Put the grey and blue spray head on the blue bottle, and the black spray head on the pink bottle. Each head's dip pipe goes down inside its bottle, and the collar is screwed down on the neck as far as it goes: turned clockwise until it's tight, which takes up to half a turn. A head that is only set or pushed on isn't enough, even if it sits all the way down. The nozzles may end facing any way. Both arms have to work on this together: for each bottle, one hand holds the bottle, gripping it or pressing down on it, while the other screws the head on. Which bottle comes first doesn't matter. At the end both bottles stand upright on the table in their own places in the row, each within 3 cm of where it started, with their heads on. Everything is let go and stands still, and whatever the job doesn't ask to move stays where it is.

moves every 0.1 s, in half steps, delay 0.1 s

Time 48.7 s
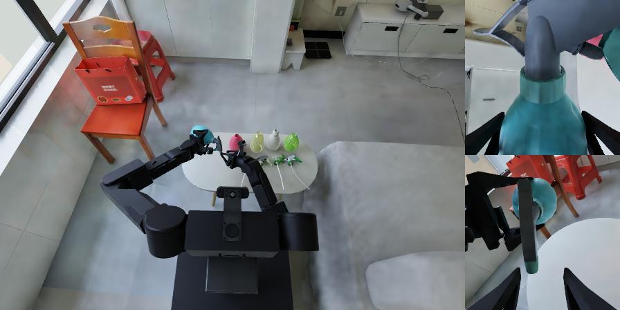C560 R490764406428530562567550555043e562777314 L467759431556534575505589456077e382719350

R563544473482536471500 L510544523466488449490
R557544475482538471500 L509544524466488446490
R549550479482538471500 L507538528466488446490
R535552481481536473500 L505542529464486448490
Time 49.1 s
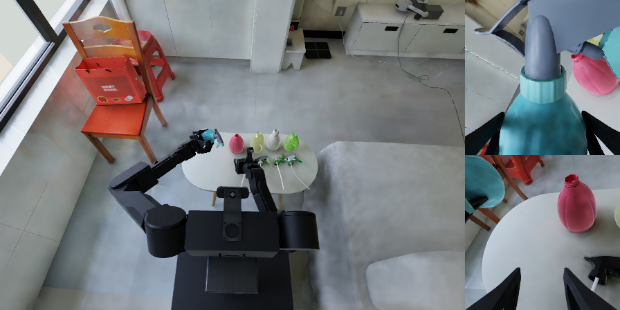C560 R508778403464557574592533519043e560779306 L471765436565526571545562435077e387728350

R528562489479536471500 L507542528467488447490
R522576497476536472500 L509546524466490446490
R514592501472534471505e460498530 L506558525467490455490
R511592508475534471505e463492545 L506566525472490464490
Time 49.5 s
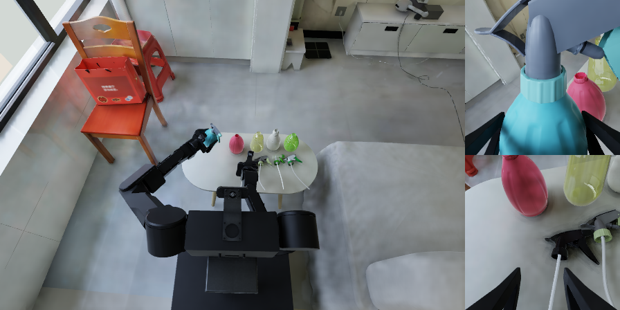C560 R516793401499573568598514486044e551780306 L474770441570516570566523428077e394736351

R508562516484524475500 L509580522477490470490
R500542513487514485500 L511592518481492478490
R501520506493506492500e504494531 L513592515484494485490
R502504507e523494530 L509580517489496492490
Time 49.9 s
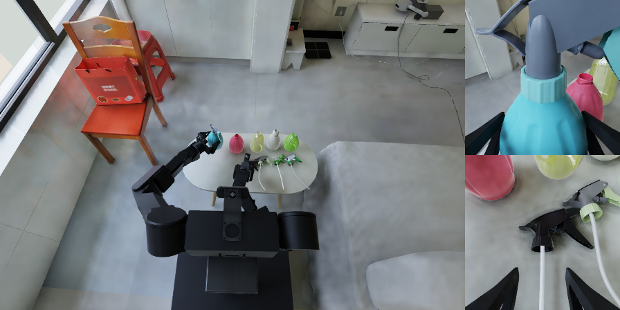C560 R517802403516579560596501472046e546779311 L477781445570511570570504429077e403742354

R503490510504498495500 L508560516492496497490
R514494508 L507548518495496504490
R511498506 L512534514
R511498506e529494522 L517526518
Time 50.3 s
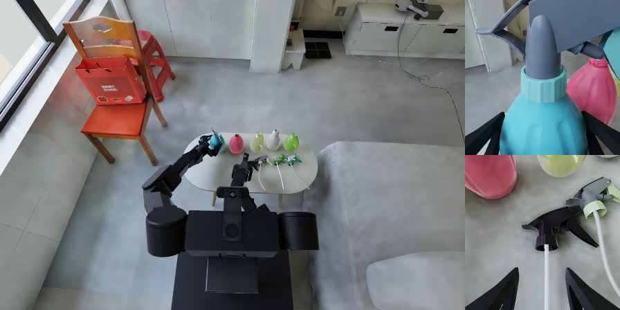C560 R516802403516579559596501472046e547778314 L478792447569511572572497431077e411745357

R508498506e531492526 L515514519
R507494508 L511506518
L506504509
L503504502
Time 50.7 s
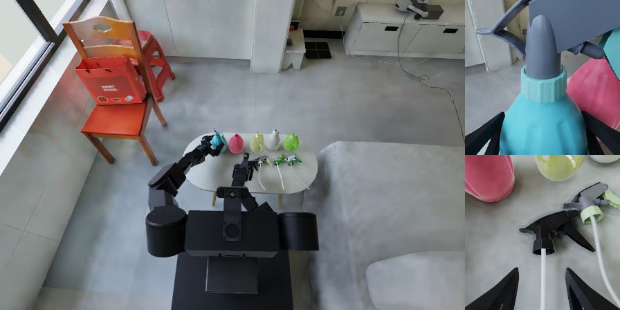C560 R517802404518578560596499473046e551778316 L480795450568511572573497431077e417745359

L503504500
L503504500
L503504500499502502525
L504504501499502502525
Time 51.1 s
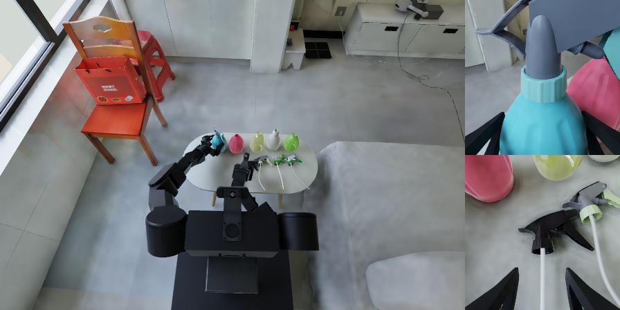C560 R517802404518578560596499472046e551778316 L480795450569511572573497431079e417745360

Re513496513 L503502502499502502518
Re513496513 L506494502
R505496506 L503492502
R503500502 L502494501
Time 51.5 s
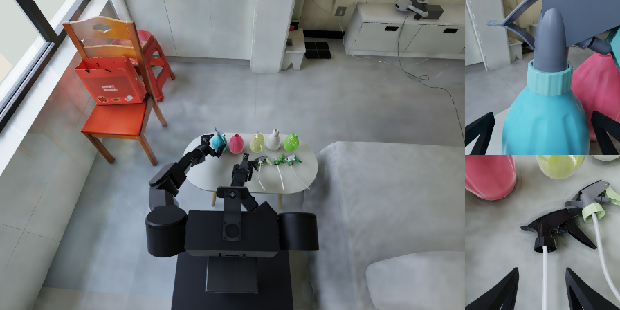C560 R516802403517578560596500473046e552777318 L481796450569512571572497431100e417745360

L499498502
hold
hold
hold
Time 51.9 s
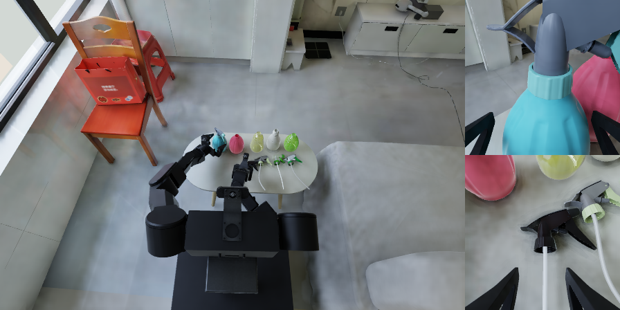C560 R516802404517578560596500473046e552777318 L481795450569512571572498431100e417745360

hold
hold
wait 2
R505508506500496500500 L499500494
R506516512502494501500 L496498489
